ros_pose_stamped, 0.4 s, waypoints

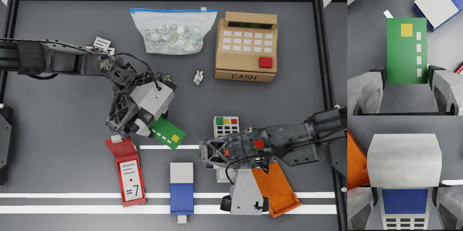R -27 -133 53, 9 6 -99, -1 100 6, 55. L 38 28 91, -31 -43 -85, -82 57 1, 45. Camera -158 -16 826, 28 1 -96, 0 -100 -1
right_pose: {position: {x: -0.0274, y: -0.1330, z: 0.0532}, orientation: {x: -0.006, y: 0.999, z: 0.028, w: 0.044}}
right_gripper: {position: 0.0549}
left_pose: {position: {x: 0.0375, y: 0.0277, z: 0.0906}, orientation: {x: 0.446, y: -0.851, z: 0.122, w: 0.247}}
left_gripper: {position: 0.0450}

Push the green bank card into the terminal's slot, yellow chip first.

right_pose: {position: {x: -0.0284, y: -0.1169, z: 0.0551}, orientation: {x: -0.173, y: 0.982, z: 0.038, w: 0.061}}
right_gripper: {position: 0.0143}
left_pose: {position: {x: 0.0397, y: 0.0281, z: 0.0909}, orientation: {x: 0.447, y: -0.851, z: 0.123, w: 0.247}}
left_gripper: {position: 0.0000}
